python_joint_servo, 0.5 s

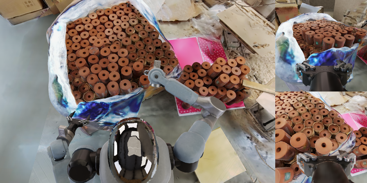R joints -5 50 -31 104 122 -26 85, 570 -170 558, 51 -8 -86, -18 -98 -1, 104. L joints 107 -79 -73 -135 -16 34 42, 301 335 570, 79 -22 -58, -25 -97 2, 104. Camera 13 -11 1653, 36 -2 -93, -6 -100 0
right.servo_j([-0.095, 0.875, -0.545, 1.812, 2.137, -0.453, 1.477])
right.gripper.move(0.104)
left.servo_j([1.870, -1.381, -1.270, -2.351, -0.286, 0.599, 0.735])
left.gripper.move(0.104)

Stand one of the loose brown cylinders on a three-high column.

right.servo_j([0.010, 0.879, -0.666, 1.757, 2.182, -0.404, 1.437])
